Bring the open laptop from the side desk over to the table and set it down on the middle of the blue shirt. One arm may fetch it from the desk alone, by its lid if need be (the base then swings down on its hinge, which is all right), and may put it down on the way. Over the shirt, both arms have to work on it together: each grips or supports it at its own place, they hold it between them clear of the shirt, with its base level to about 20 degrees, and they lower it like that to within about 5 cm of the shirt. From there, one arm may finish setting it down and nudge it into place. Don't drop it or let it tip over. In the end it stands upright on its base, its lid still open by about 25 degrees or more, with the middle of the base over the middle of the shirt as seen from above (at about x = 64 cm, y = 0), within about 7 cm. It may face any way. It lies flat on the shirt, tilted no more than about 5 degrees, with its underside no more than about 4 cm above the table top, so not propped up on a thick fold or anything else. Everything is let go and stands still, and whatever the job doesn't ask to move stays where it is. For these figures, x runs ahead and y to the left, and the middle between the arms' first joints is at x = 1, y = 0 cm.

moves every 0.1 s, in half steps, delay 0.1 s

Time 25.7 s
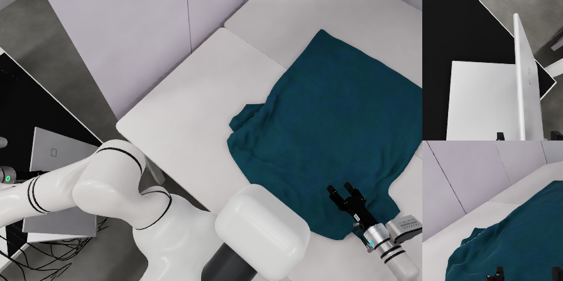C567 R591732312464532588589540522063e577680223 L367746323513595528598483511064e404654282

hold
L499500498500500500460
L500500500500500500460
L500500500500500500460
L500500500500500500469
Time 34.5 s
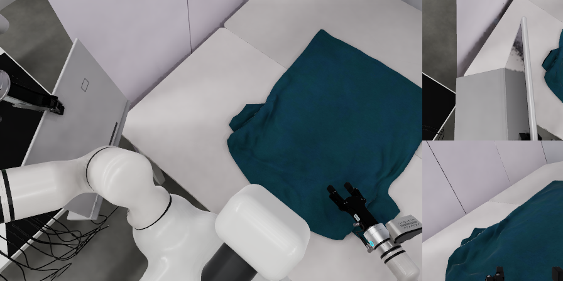C567 R591732312464532588589540522063e577680223 L424646328524595522596480482008e409594265

L528504526e505482512
L531504532502504499493e505482514
L537506539
L541508541
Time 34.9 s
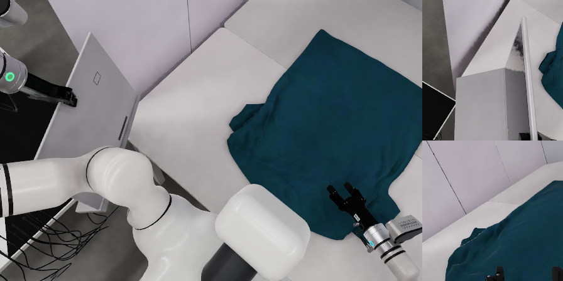C567 R591732312464532588589540522063e577680223 L430647333525594522596479481008e409591269

L546508540
L544508541500504500493
L544506544
L545506545
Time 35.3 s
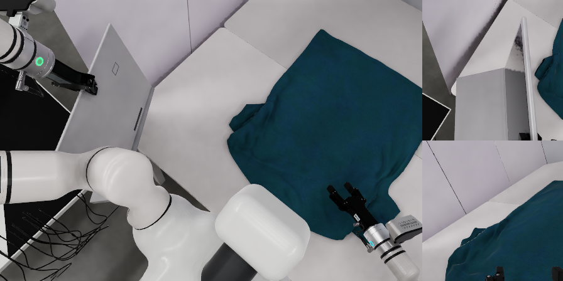C567 R591732312464532588589540522063e577680223 L438649341525595521596479480008e410588275

L547506544
L546506543503504500493
L546506543
L544506544
